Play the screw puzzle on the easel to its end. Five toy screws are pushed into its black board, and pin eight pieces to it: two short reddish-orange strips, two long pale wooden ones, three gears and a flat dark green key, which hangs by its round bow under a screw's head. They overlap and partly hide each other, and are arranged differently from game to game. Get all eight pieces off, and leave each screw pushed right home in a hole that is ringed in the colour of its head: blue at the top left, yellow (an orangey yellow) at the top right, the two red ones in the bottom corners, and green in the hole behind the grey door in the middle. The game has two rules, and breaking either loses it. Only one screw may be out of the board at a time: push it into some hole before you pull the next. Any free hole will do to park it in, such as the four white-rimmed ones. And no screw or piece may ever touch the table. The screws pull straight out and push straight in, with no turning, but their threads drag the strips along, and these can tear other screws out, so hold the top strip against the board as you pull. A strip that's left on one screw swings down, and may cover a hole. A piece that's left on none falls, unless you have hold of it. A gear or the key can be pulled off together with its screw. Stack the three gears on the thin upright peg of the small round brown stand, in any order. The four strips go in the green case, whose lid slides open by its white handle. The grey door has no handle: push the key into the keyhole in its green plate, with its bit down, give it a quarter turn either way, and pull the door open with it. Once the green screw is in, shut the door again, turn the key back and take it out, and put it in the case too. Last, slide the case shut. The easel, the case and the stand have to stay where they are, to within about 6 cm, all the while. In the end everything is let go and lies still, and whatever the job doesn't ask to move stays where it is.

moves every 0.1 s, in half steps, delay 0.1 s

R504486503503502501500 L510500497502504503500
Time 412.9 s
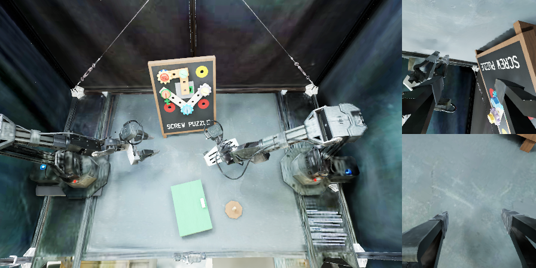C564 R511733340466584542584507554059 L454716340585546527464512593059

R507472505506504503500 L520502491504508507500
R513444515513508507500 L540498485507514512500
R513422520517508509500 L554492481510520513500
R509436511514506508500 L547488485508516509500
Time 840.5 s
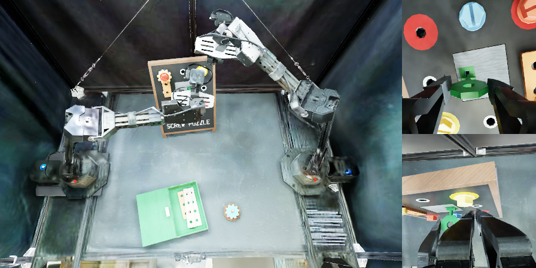C564 R507659395476590536597525502000 L489686383489559580402481500040

R491506500 L502496508507518544490
R490508499 L502496508507520544490
R491508500 L501496506507520544490
R491508500 L504496507508520543490
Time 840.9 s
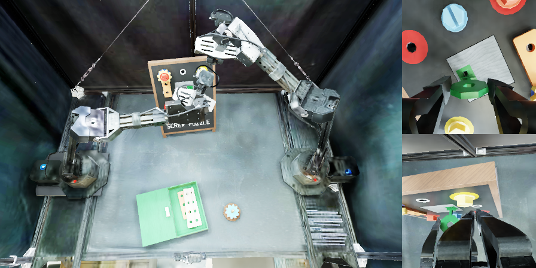C564 R507659395476590536597525502000 L489686383484559579410458513040

R491510500 L505496509508520543490
R491506500 L502496508508520543490
R491508500 L504496507507520544490
R491508500 L506496506507520544490
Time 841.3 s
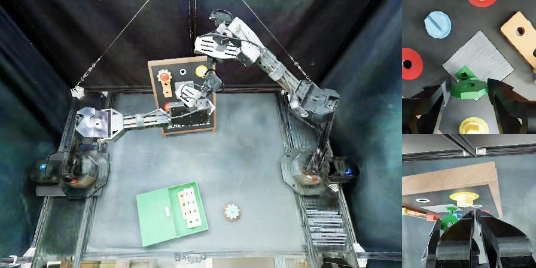C564 R507659395476590536597525502000 L488686383480557580425438525040

R491510500 L504496507507522544490
R491508500 L506496506506522543490
R491508500 L505496509506520543490
R491508500 L504498507507520544490
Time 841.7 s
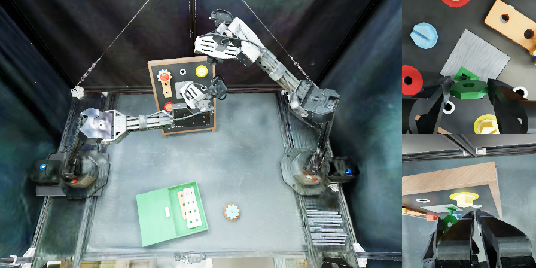C564 R507659395476590536597525502000 L488686383477554581446424535040

R491508500 L506498506507522544490
R491506500 L506498506507522544490
R491506500 L505500504507520544490
R491508500 L503504505505520545490
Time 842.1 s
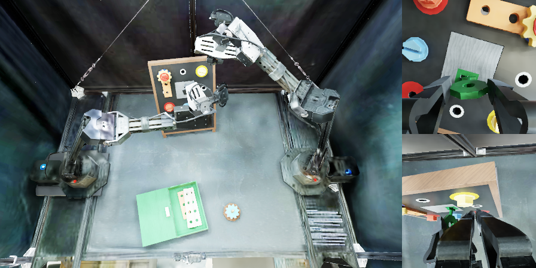C564 R507659395476590536597525502000 L488685383474550583475414544040

R491508500 L502502503506518540490
R491506500 L504504503506516536490
R491508500 L503504505509510525490
R491510500 L503504505511506515490
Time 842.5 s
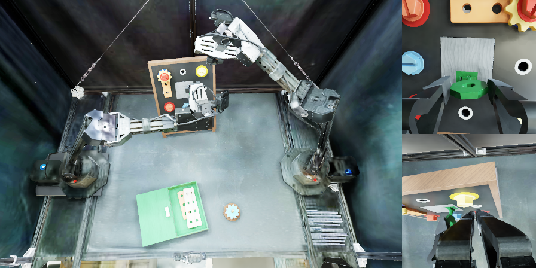C564 R507659395476590536597525502000 L488685383473547584493412547040

R490506499 L504504503509504509490
R491508500 L504504503511502508490
R491510500 L503504505510502506490
R491508500 L503506505510502506490
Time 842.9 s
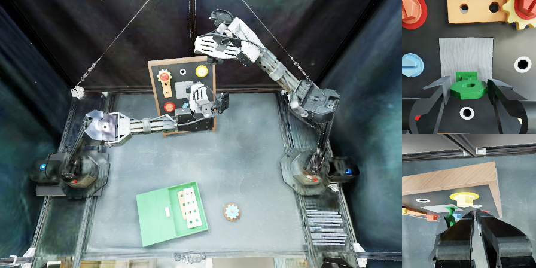C564 R507659395476590536597525502000 L488685383473547584496412547040

R491506500 L504504503510504506490
R491506500 L504504503510502506490
R493508499 L504504503508502507490
R493508499 L504504503510502506490
R491508500 L505502504510502506490
R493508499 L503504505510502506490
R493508499 L503504505510502506490
R491508500 L503506505510502506490
R491508500 L504504503509502504490
R491508500 L504504503510502506490
R491508500 L503504505510502506490
R493508499 L503502505509502504490
R491508500 L504504503510502506490
R491506500 L504504503510502506490
R491506500 L504506503508502507490
R491510500 L505504504509502504490
R491508500 L504504503510502506490
R493508499 L504504503510502506490
R491508500 L503502505510502506490
R486506496499498498500 L502504508508502509490
R484508493 L500506509507504512490
R484508493 L500506509509504511490
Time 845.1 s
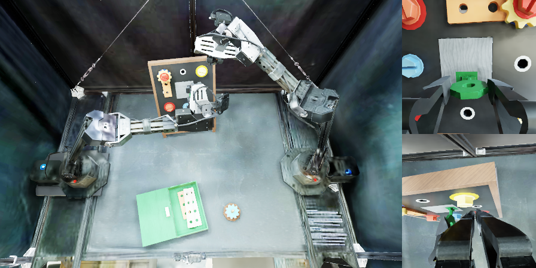C564 R507659395477590536597524502000 L488685383473546584498412547040

R486506492 L500506509509502509490
R490504494 L501502506510502506490
R492500493 L503500505509502504490
R493500495 L503502505509502504490
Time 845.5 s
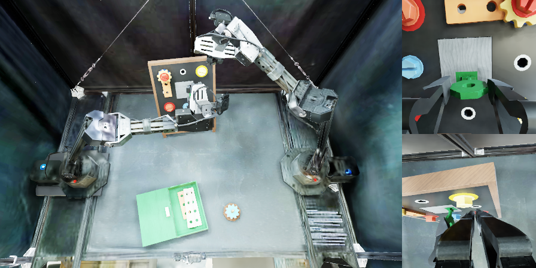C564 R507659395478591536597523501000 L488685383473546585499412548040

R491500496 L503502505509502504490
R489502497 L503502505509502504490
R491504496 L502502508509502504490
R488502495 L503502505510502506490
R489502497 L501502506510502506490
R489504497 L503502505510502506490
R491504496 L501502506507502505490
R488504495 L502500508509502504490
R488506495 L501502506509502504490
R488504495 L502502508509502504490
R491504496 L503502505509502504490
R491506496 L503502505510502506490
R489504497 L502502508510502506490
R489504497 L503504505507502505490
R488506495 L503502505509502504490
R488506495 L503502505509502504490
R488504495 L502502508509502504490
R489506497 L503502505510502506490
R490506494 L503502505509502504490
R489506497 L501502506510502506490
R489504497 L502500508509502504490
R490506494 L503502505509502504490
R489504497 L503502505509502504490
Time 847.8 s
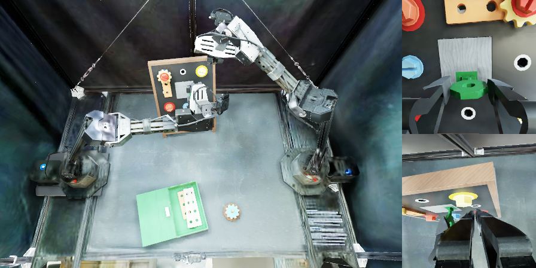C564 R507659395478591536597523502000 L488685383473546585499412548040

R489506497 L503502505509502504490
R475516489497502504500 L503500505509502504490
R464524481494504506500 L503502505509502504490
R449534467489510504500 L501502506509502504490
R440544454483514503500 L503502505509502504490
R435542445480516502500 L501502506510502506490
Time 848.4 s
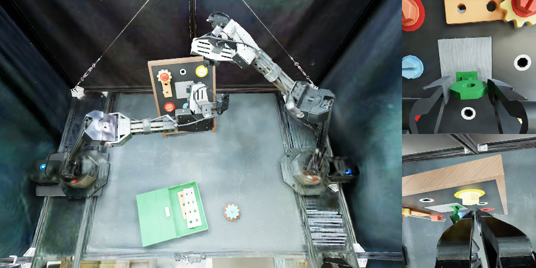C564 R503662393478591534597525495000 L488685383473546585499412548040

R436538447481516504500 L503500505509502504490
R452528460488510502500 L503500505509502504490
R462530473490508503500 L502502508509502504490
R465530478490508503500 L503500505509502504490
